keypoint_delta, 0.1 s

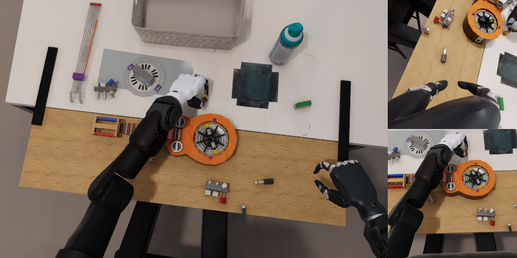R 310 864 54, -51 85 13, -18 -26 95, 16, tips -16 98 166, -15 140 177, -33 104 137, -39 104 115, -53 104 115. L 40 998 307, 66 71 -25, 36 0 93, 8, tips 42 113 146, 40 154 143, 50 116 106, 63 116 91, 86 113 82. Camera 1038, 0 98 20, 100 0 0

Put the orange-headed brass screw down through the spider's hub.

R500500500501501496499499504t500501500i500500500 L501483499496500493502500509t500500500i500500500l500500500
